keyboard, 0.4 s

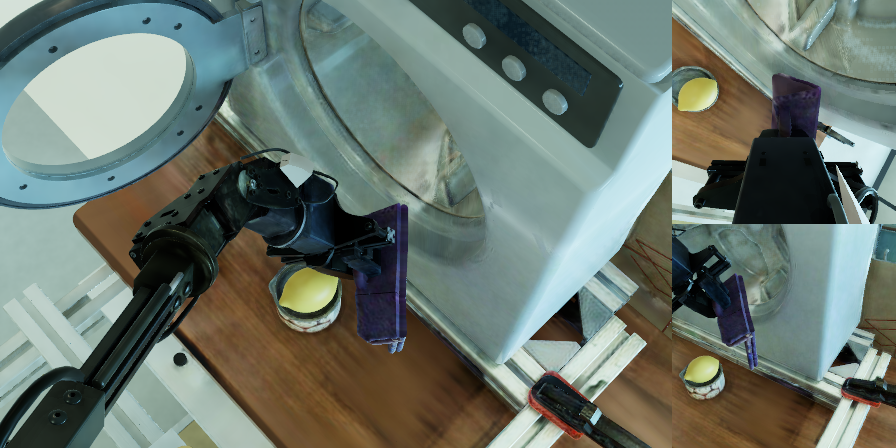R 17 705 309, 57 82 7, 82 -57 -7, 9. Camera 895, 0 90 43, 100 0 0

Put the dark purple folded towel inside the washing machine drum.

> a10 r21 w27 i1 q14 l8 x9
